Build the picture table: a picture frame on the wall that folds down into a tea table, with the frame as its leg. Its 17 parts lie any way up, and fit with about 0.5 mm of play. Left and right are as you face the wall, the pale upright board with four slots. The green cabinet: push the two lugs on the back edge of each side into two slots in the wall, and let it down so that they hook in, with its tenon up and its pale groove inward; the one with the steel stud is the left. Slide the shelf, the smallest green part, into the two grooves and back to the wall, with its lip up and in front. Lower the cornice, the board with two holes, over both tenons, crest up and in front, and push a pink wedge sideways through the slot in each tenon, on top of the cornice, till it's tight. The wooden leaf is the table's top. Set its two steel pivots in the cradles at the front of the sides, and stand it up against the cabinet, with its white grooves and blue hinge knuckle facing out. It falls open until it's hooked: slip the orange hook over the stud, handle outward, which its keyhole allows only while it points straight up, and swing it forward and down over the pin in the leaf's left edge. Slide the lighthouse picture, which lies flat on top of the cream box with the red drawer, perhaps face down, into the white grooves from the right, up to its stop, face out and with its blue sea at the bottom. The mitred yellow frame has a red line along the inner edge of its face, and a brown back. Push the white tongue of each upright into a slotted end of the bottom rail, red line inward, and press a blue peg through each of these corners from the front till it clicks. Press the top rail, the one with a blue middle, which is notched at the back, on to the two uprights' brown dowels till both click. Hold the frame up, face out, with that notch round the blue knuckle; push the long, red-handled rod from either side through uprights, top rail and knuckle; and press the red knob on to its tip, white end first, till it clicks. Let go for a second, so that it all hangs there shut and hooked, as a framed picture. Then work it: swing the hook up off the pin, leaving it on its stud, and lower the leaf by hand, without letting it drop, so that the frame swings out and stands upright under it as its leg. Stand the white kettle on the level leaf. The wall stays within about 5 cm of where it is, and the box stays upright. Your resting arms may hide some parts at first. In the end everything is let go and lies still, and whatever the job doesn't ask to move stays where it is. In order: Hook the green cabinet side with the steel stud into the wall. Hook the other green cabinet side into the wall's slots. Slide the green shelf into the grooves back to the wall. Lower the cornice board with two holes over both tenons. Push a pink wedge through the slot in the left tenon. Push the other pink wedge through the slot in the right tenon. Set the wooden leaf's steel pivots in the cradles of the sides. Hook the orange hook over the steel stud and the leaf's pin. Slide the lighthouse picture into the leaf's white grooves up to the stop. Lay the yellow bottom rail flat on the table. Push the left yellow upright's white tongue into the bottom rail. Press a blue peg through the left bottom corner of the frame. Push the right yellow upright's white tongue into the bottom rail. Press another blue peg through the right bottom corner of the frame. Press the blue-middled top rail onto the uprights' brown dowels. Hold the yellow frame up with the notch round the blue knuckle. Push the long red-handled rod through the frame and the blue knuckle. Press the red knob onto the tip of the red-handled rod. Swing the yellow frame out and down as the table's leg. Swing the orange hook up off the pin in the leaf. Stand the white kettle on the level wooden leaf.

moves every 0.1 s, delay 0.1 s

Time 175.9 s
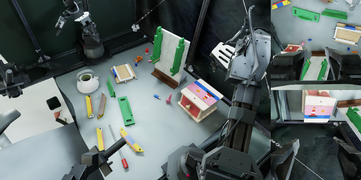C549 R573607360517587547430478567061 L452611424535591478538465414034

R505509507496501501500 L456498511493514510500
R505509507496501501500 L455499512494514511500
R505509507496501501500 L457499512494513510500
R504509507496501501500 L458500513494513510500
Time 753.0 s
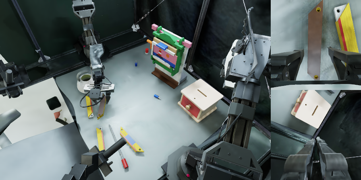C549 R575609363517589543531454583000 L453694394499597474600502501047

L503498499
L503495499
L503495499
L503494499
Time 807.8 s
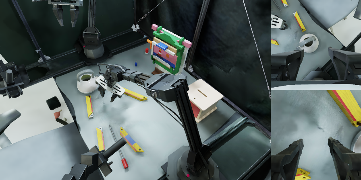C549 R457687396479597509412478542044 L418608444491588453598499481048

R473497493508478493500
R472497491509478494500
R472496492509478494500
R472495491509479494500
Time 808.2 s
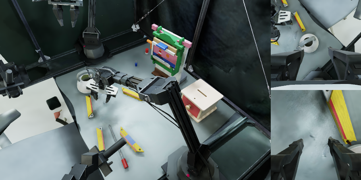C549 R450687393485598513403483516044 L418608444491588453598499481048

R471495490509479493500
R475494492508482495500
R479494493507485496500
R482494495506488497500
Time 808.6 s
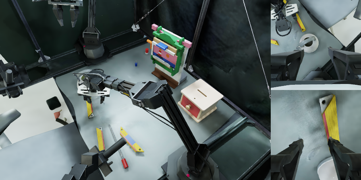C549 R444687390490598518401491494044 L418608444491588453598499481048

R483494496506489497500
R483494495505489498500
R483493495505491498500
R484493496504492499500
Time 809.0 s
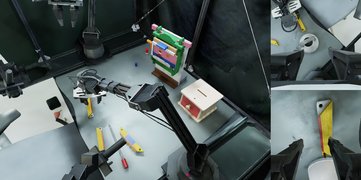C549 R440687388492597521402496483044 L418608444491588453598499481048

R485494495504492499500
R486494496504492499500
R485494495504492499500
R487495496503494499500
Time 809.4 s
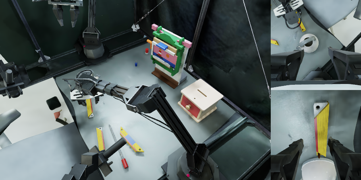C549 R438687387493597523403499475044 L418608444491588453598499481048

R490494497503497500500
R492494498502498501500
R493494499502498502500
R493494500502498502500
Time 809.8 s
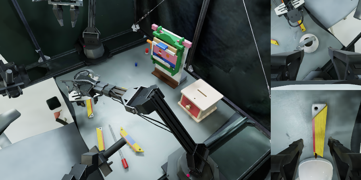C549 R437686387494597524404501473044 L418608444491588453598499481048

R492495499
R494495499
R493494499
R494495499
R494495499
R494494499
R494495499
R494495499
R494494498
R494496498
R494494499
R494502501
R493508501
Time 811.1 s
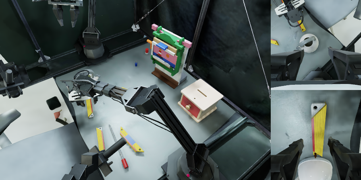C549 R437686387493597524404500473044 L418608444491588453598499481048

R494512502
R495512502
R496510502
R497508502
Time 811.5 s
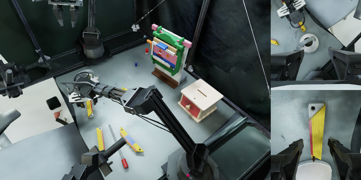C549 R436691387493597525404500472044 L418608444491588453598499481048

R497506503
R498507503
R497508503
R497506503
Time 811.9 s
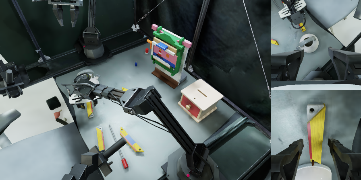C549 R435693388492597525404500472044 L418608444491588453598499481048

R498503503
R498500503
R498499502
R498500502
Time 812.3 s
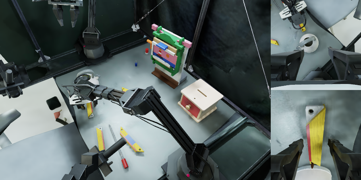C549 R435695388493597525404500472044 L418608444491588453598499481048

R498499502
R498499502
R498499502
R497498502
R498498502
R498499502
R498497502
R498498502
R498498502
R498497503
R498499501
R498498502
R496496503
R495495504501501501500
R495494504
R495494504
R496496503
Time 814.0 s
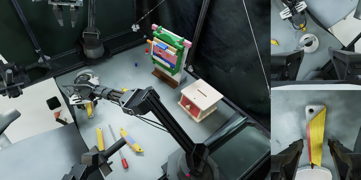C549 R435695388493597525404500472044 L418608444491588453598499481048

R496496503
R497496502
R498499501
R499498501
R499497500
R499496500
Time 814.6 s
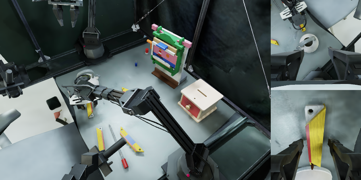C549 R435696388493597525404500472044 L418608444491588453598499481048

R498495500
R498495501
R498495501
R497494501
R498494501
R498495501
R498494501
R498494501
R499495502
R498495501
R497492501501499501500
R496489502
R495488503
R495489503
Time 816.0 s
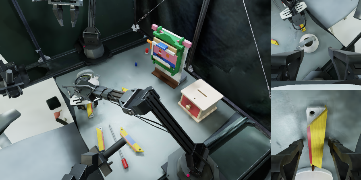C549 R436695388494597524404501472044 L418608444491588453598499481048

R495490503
R495491503
R495493502
R496494502
R496493502
R496494502
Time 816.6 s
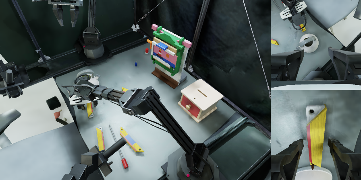C549 R435695388493597525404500472044 L418608444491588453598499481048

R497494501
R497494502
R497494501
R497493501
R498494502
R497494501
R498494501
R497494501
R497494501
R497494501
R497494501
R497495501
R498495501
R498495501
R498495501
R499496500
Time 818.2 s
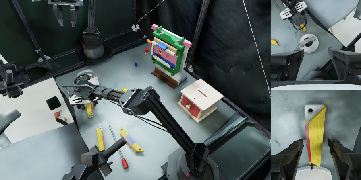C549 R435695388492597525404500472044 L418608444491588453598499481048

R499496500
R499495501
R499495500
R499495501
R499496500
R499496500
R499495501
R499495501
R499495501
R499495501
R499495501
R499495501
R499495500
R499496500
R499495501
R499495501
R498495500
R499495501
R498495501
R499495500
R498495501
R498493501
R498491501
R498491501
R497491502
R496490502
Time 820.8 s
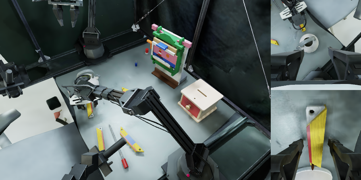C549 R435695388493597525404500472044 L418608444491588453598499481048

R496491502
R496493502
R497495502
R497495502
R498494501
R498495501
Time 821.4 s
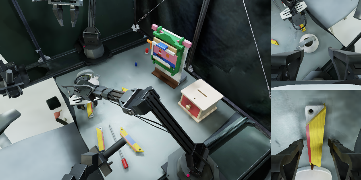C549 R435695388492597525404500472044 L418608444491588453598499481048

R498496501
R498495500
R498495501
R498495501
R499495501
R499495501
R498495501
R498495501
R499495500
R499495500
R498495501
R499495501
R498495501
R498492501
R497490502
R497490502
R496491502
R495491502
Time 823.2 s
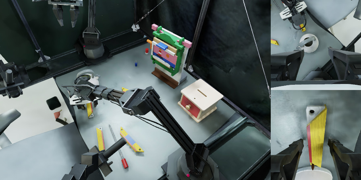C549 R436695388493597525404501472044 L418608444491588453598499481048

R496491502
R496492503
R496494502
R496494501
R497493502
R497494502
R497493502
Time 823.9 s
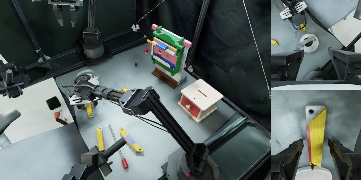C549 R435695388493597525404500472044 L418608444491588453598499481048

R497493502
R497493501
R497494501
R497493502
R498493502
R497493502
R497493502
R497493502
R497493502
R497493501501500501460
R497493502501500501460
R497493502501500502470
R496493502501500502475
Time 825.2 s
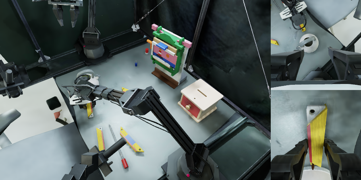C549 R435695388493597525404500472026 L418608444491588453598499481048

R497493502501500502475
R497493501501500501475
R497493502
R497493501
R497494501
R497493501
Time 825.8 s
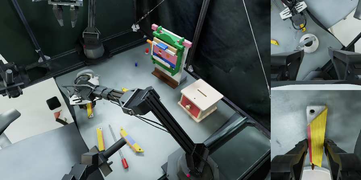C549 R435695388493597525404500472026 L418608444491588453598499481048

R497493502
R497493501
R496493502
R497493502
R497493502
R496493502
R497493502
R497493501
R497493502
R496493502
R497480501
R497467502
R501461501500495500490
R502458503500490500490
R509468503500485499490
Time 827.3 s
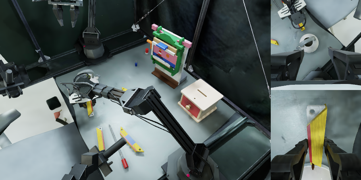C549 R437689387495597522406503466026 L418608444491588453598499481048

R513478504499482498490
R517485502498480497490
R520490500497479497490
R520490500497479497490
